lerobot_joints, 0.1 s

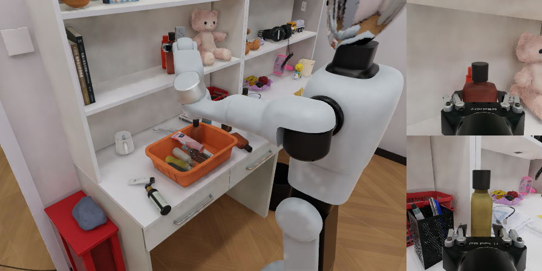R joints -40 50 -14 62 60 16 54, 637 -598 81, 67 -72 -17, -74 -68 0, 55. L joints -17 -90 42 -43 -74 19 -9, 844 -216 480, 81 -56 -17, -57 -82 -1, 70. Camera -159 778 835, 54 -66 -53, -78 -63 0
{"right_j1.pos": -40.0, "right_j2.pos": 50.3, "right_j3.pos": -13.7, "right_j4.pos": 62.0, "right_j5.pos": 59.7, "right_j6.pos": 16.5, "right_j7.pos": 53.6, "right_grip.pos": 54, "left_j1.pos": -16.7, "left_j2.pos": -90.2, "left_j3.pos": 42.5, "left_j4.pos": -42.7, "left_j5.pos": -74.3, "left_j6.pos": 18.6, "left_j7.pos": -8.9, "left_grip.pos": 68}

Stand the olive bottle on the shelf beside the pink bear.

{"right_j1.pos": -40.0, "right_j2.pos": 50.4, "right_j3.pos": -13.7, "right_j4.pos": 62.0, "right_j5.pos": 59.8, "right_j6.pos": 16.4, "right_j7.pos": 53.6, "right_grip.pos": 14, "left_j1.pos": -16.7, "left_j2.pos": -90.2, "left_j3.pos": 42.5, "left_j4.pos": -42.7, "left_j5.pos": -74.3, "left_j6.pos": 18.6, "left_j7.pos": -8.9, "left_grip.pos": 45}
